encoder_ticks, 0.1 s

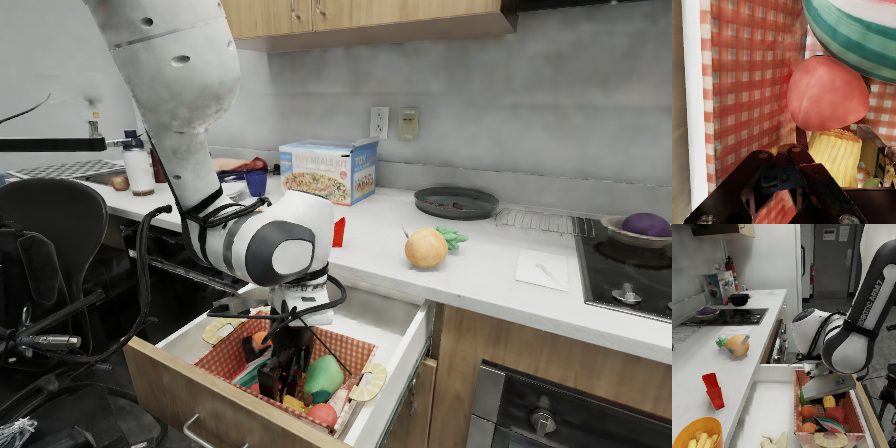R joints 7 23 -1 -140 -3 147 77, 404 36 70, -26 -6 -96, 89 37 -27, 43. Camera 173 -346 551, 64 68 -36, 73 -69 -1
2125,2313,2036,460,2012,3721,2919,43

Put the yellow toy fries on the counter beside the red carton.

2095,2291,2057,507,2057,3588,2863,2
